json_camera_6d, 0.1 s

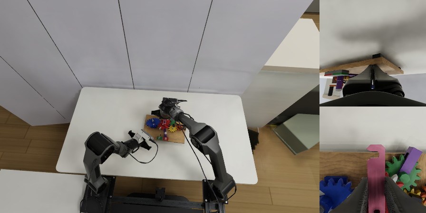R 33 62 1119, 0 28 96, 100 9 -3, 19. L -85 183 1112, 46 -18 87, -78 -56 29, 0. Camera 1091, 1 -49 -87
{"right": {"position": [0.033, 0.062, 1.119], "rotation": [0.092, -0.955, 0.282, 0.996, 0.087, -0.030], "gripper": 0.019}, "left": {"position": [-0.085, 0.183, 1.112], "rotation": [-0.431, 0.809, 0.400, -0.775, -0.559, 0.295], "gripper": 0.000}}

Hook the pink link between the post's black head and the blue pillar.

{"right": {"position": [0.030, 0.062, 1.117], "rotation": [-0.018, -0.960, 0.278, 1.000, -0.016, 0.008], "gripper": 0.000}, "left": {"position": [-0.097, 0.209, 1.123], "rotation": [-0.476, 0.821, 0.314, -0.771, -0.562, 0.299], "gripper": 0.000}}
